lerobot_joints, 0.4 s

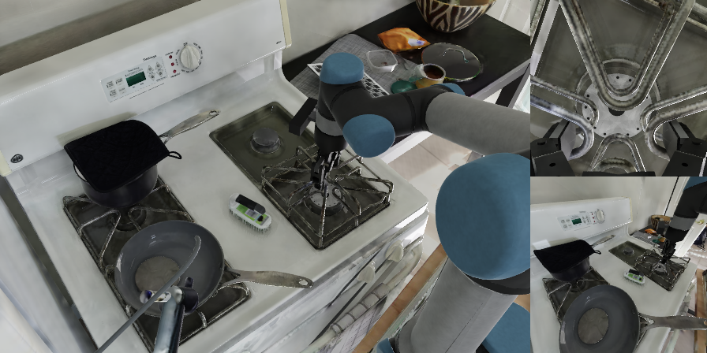R joints -200 -89 118 -120 -90 -44, 468 -28 74, 0 0 -100, 41 -91 0, 64. Camera -31 521 921, 52 -39 -76, -60 -80 1
{"j1.pos": -200.0, "j2.pos": -88.7, "j3.pos": 118.5, "j4.pos": -119.6, "j5.pos": -90.0, "j6.pos": -44.0, "grip.pos": 75}

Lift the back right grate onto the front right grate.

{"j1.pos": -200.0, "j2.pos": -88.0, "j3.pos": 119.2, "j4.pos": -121.0, "j5.pos": -90.1, "j6.pos": -43.9, "grip.pos": 28}
